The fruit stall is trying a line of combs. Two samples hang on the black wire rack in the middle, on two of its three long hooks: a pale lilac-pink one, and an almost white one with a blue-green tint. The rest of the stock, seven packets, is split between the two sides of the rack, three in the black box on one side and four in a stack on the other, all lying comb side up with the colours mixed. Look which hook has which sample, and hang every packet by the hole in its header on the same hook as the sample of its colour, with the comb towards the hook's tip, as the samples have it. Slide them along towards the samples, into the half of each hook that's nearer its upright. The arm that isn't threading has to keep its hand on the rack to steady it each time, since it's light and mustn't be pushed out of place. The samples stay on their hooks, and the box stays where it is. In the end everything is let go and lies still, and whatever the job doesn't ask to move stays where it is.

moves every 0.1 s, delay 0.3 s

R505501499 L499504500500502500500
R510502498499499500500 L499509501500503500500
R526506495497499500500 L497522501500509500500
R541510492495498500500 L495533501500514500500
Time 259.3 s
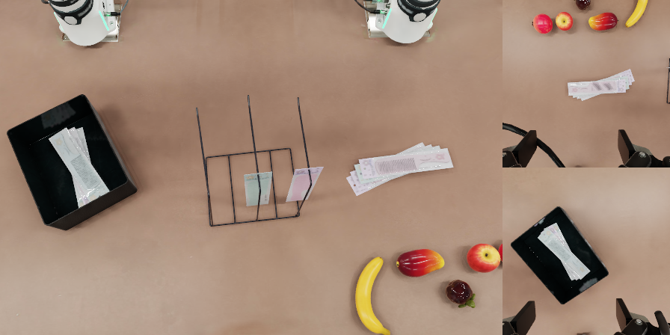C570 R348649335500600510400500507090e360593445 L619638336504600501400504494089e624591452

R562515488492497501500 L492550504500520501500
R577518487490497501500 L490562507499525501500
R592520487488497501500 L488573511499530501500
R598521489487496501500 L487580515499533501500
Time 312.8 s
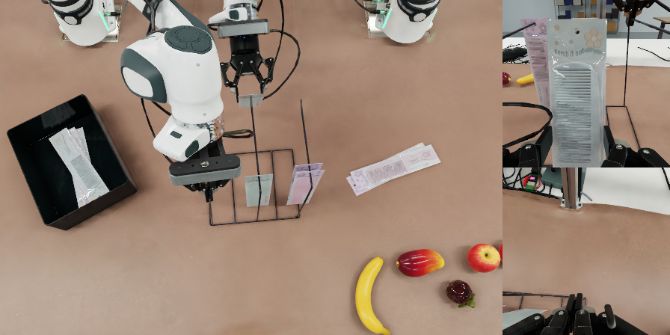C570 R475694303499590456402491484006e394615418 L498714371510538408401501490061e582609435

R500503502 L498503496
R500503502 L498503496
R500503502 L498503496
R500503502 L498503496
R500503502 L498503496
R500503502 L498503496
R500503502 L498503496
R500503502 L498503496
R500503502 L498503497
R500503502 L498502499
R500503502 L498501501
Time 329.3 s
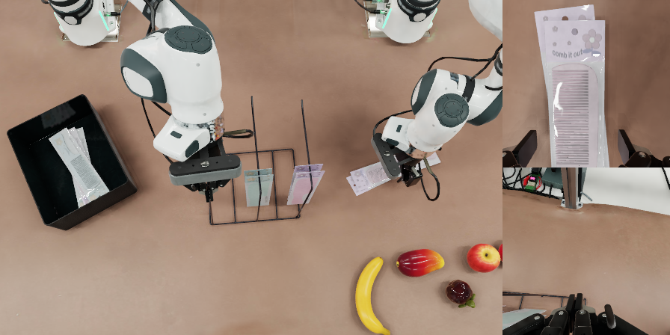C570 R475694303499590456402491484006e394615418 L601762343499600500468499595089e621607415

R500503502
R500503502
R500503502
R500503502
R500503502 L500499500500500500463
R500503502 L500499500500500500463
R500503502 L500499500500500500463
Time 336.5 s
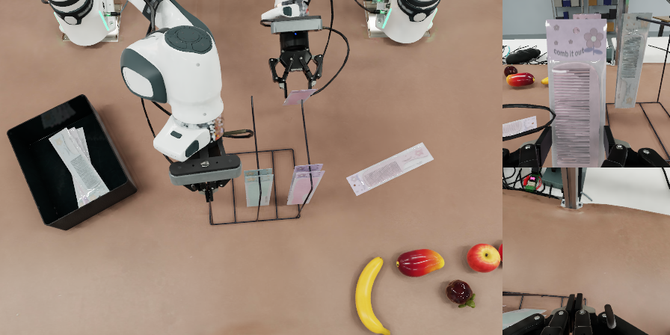C570 R475694303499590456402491484006e394615418 L529715375507537407400502494061e603599434

R500503502 L487502496502499503490
R500503502 L487502496502500503490
R500503502 L487502497501500503490
R500503502 L488502497
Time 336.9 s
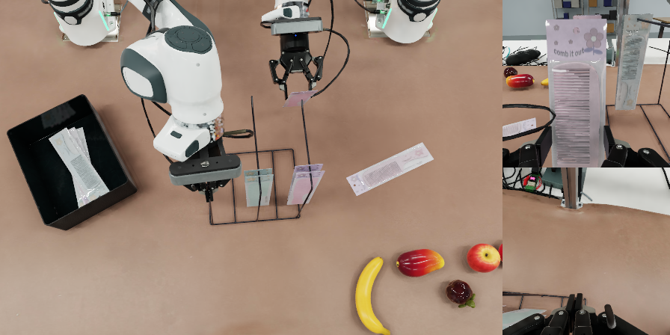C570 R475694303499590456402491484006e394615418 L529715374507536407400502493061e603599434

R500503502 L493503498
R500503502 L496503500
R500503502
R500503502
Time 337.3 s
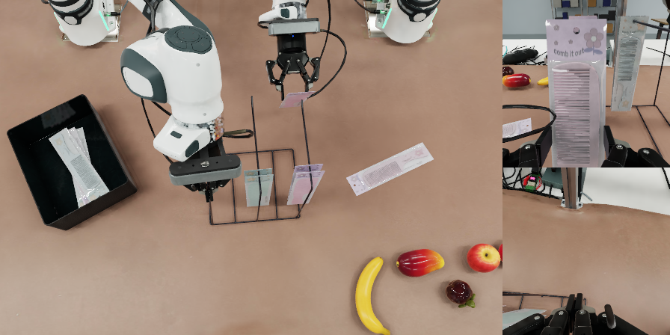C570 R475694303499590456402491484006e394615418 L526715373506537407400500494061e603600432

R500503502 L501497500
R500503502 L501496500
R500503502 L501496500
R500503502 L501496500
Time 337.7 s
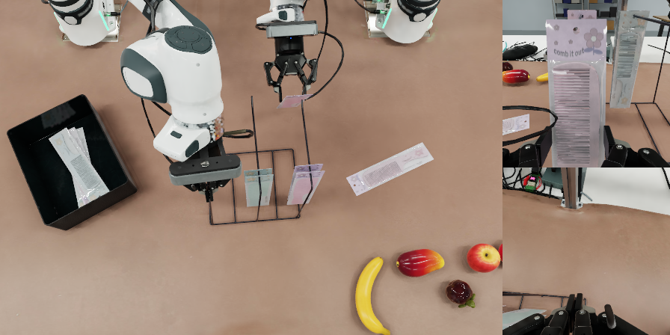C570 R475694303499590456402491484006e394615418 L525717373506538408400500493061e602602429

R500503502 L502496500
R500503502 L502496500
R500503502 L502497500
R500503502 L502497500
R500503502 L502497500
R500503502 L504497498
R500503502 L506497497
R500503502 L506499496
R500503502 L506501496
R500503502 L504503497
R500503502 L503504497
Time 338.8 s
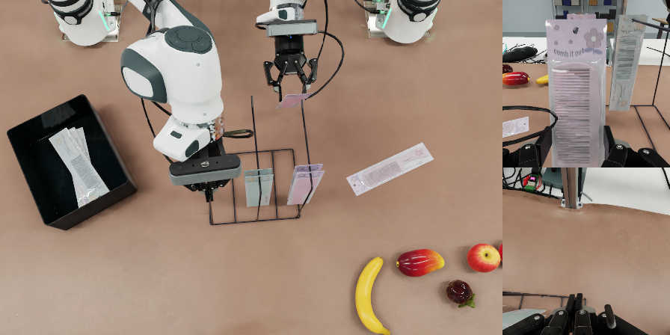C570 R475694303499590456402491484006e394615418 L525715372506537407400500493061e602601430

R500503502 L503504497
R500503502 L503504497
R500503502 L502505498
R500503502 L502505499
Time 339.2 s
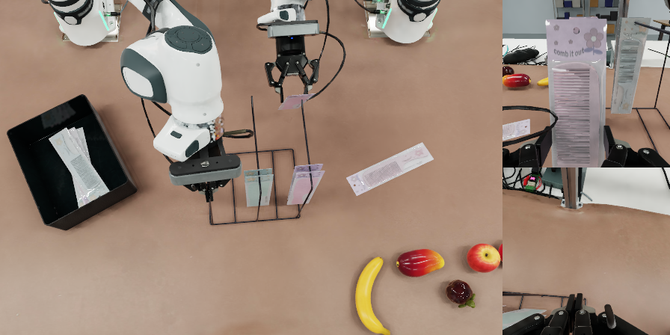C570 R475694303499590456402491484006e394615418 L526715371507536407400500492061e603601430

R500503502 L501505500
R500503502 L501505500
R500503502 L501505500
R500503502 L501505500
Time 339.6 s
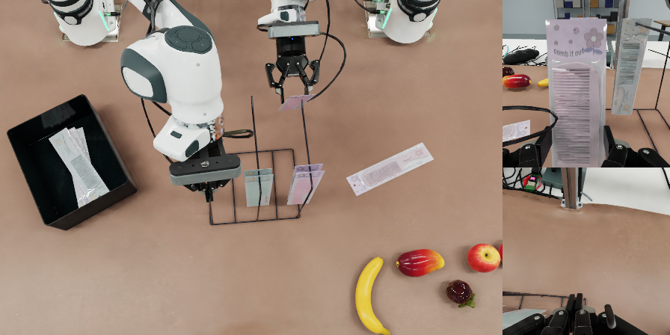C570 R475694303499590456402491484006e394615418 L526714370507536407400500492061e603601430

R500503502 L501503499
R500503502 L501502499
R500503502
R500503502
R500503502
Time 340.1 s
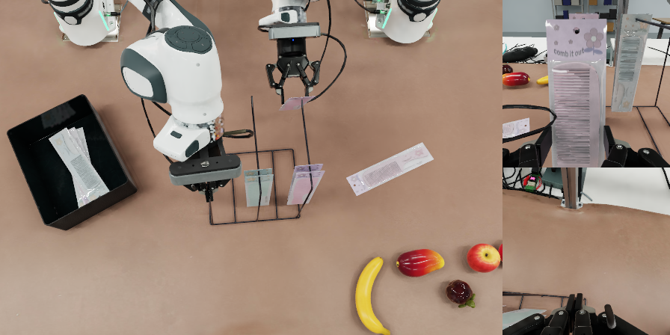C570 R475694303499590456402491484006e394615418 L527716371506538408400500493061e603601430

R500503502
R500503502
R500503502
R500503502
R500503502
R500503502
R500503502 L499500500
R500503502 L500500498
R500503502 L500501498
R500503502 L500501497
R500503502 L500501497
R500503502 L499501497
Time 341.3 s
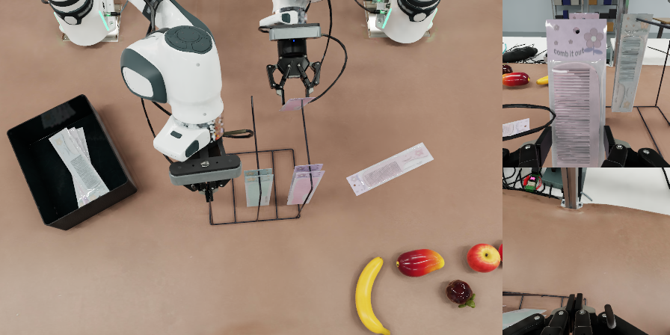C570 R475694303499590456402491483006e394615418 L527716370506537407400500493061e603601430

R500503502 L499501497
R500503502 L499502497
R500503502 L499502497
R500503502 L498502497
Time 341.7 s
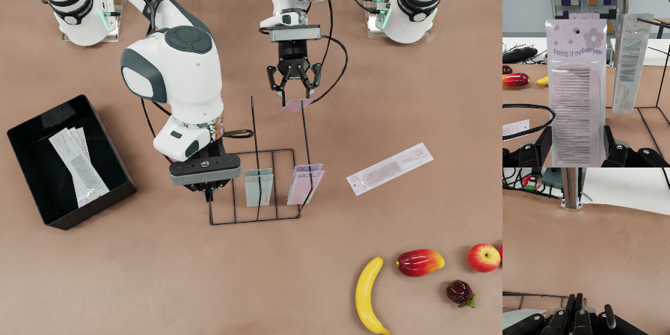C570 R475694303499590456402491483006e394615418 L527716369506537407400500493061e603601430

R500503502 L498502498
R500503502 L498502498
R500503502 L498502499
R500503502 L498502499
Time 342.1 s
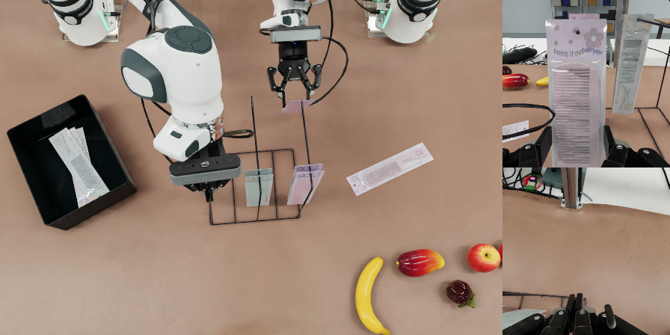C570 R475694303499590456402491483006e394615418 L527716368506537407400500494061e603601430

R500503502 L498502499
R500503502 L498502499
R500503502 L498502499
R500503502 L498502499
R500503502 L498502499
R500503502 L498502499
R500503502 L498501499
R500503502 L498501500
R500503502
R500503502
R500503502
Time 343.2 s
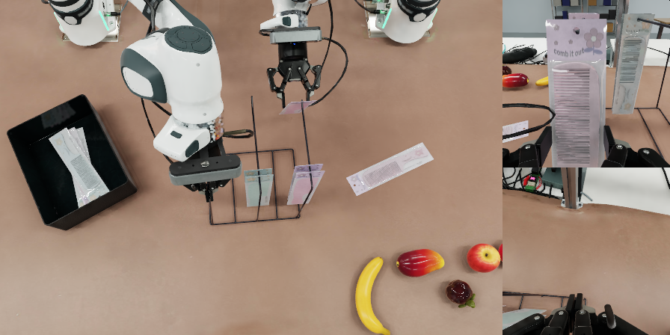C570 R475694303499590456402491483006e394615418 L527716368506537407400500494061e603601429

R500503502
R500503502
R500503502
R500503502
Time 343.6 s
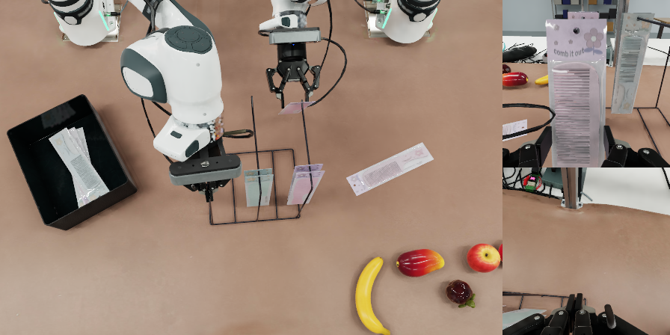C570 R475694303499590456402491483006e394615418 L527717368506538408400500493061e603602429

R500503502 L501500500
R500503502 L501500499
R500503502 L501501497
R500503502 L500502495
R500503502 L500503491
R500503502 L500505487499500500490
R500503502 L500505482497500500490
R500503502 L500505480496499500490
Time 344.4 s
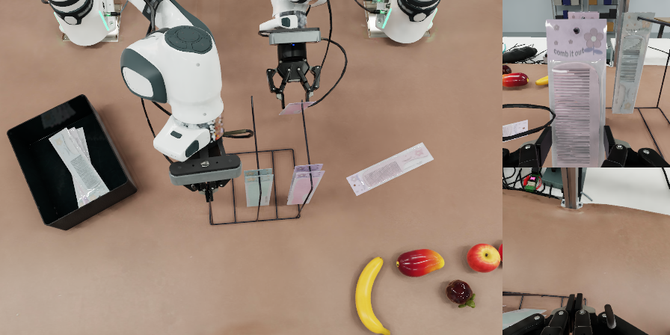C570 R475694303499590456402491483006e394615418 L527717367506537407400500493061e603602428

R500503502 L500504477495499500490
R500503502 L499503476494499500490
R500503502 L499502475493499501490
R500503502 L499502475492500501490
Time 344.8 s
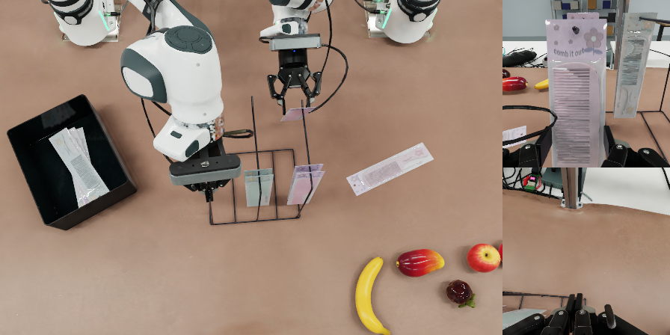C570 R475694303499590456402491484006e394615418 L528718363506535406400501494061e603604425

R500503502 L499502476491500502490
R500503502 L499502477491500502490
R500503502 L499502477491499503490
R500503502 L499502477491499503490e494518481
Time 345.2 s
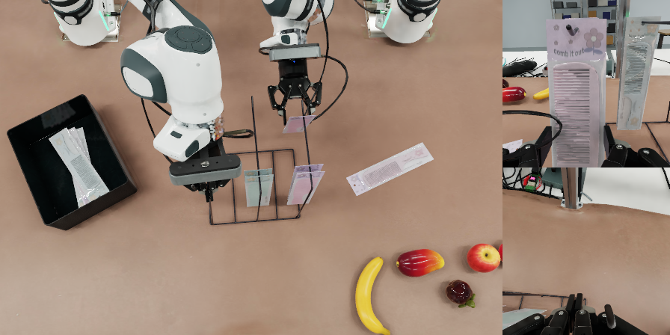C570 R475694303499590456402491483006e394615418 L528718356507528404400503494061e601608420

R500503502 L499501477491499503490e495519481
R500503502 L499501476491500503490
R500503502 L499501475492500503490
R500503502 L500501475492500502490
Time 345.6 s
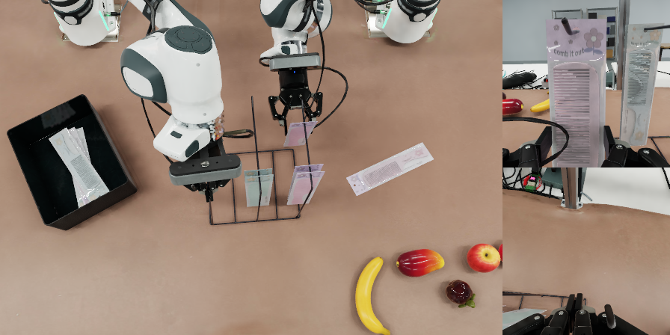C570 R475694303499590456402491483006e394615418 L528719348507517402400503493061e599613415

R500503502 L500500476492500502490
R500503502 L499499477492500503490
R500503502 L499499477493500503490e499517485
R500503502 L499500477493500503490e501517485
